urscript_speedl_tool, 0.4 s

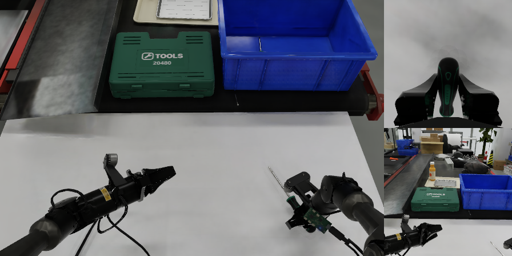R 314 887 366, -3 99 12, -88 3 -47, 31. L -55 684 388, 85 12 51, -32 89 32, 54. Camera 883, 1 79 61, 100 -1 0

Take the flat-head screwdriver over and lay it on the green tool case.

speedl(in_tool([-0.099, -0.054, 0.002, 0.40, -0.36, -0.44]), a=5) # right
rq_move(255) # right
speedl(in_tool([0.000, 0.000, 0.000, 0.00, 0.00, 0.00]), a=5) # left
rq_move(95) # left
